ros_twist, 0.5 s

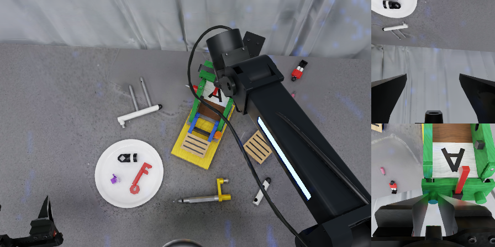R 533 -130 178, 47 -20 -86, 42 91 2, 15. L 248 283 281, 80 11 -59, -12 99 2, 82. Camera 235 0 768, 31 -1 -95, -2 -100 0

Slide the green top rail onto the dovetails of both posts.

right_twist: {linear: {x: -0.002, y: 0.000, z: 0.002}, angular: {x: 0.00, y: 0.00, z: 0.00}}
right_gripper: {position: 0.000}
left_twist: {linear: {x: 0.000, y: 0.000, z: 0.000}, angular: {x: 0.00, y: 0.00, z: 0.00}}
left_gripper: {position: 0.083}
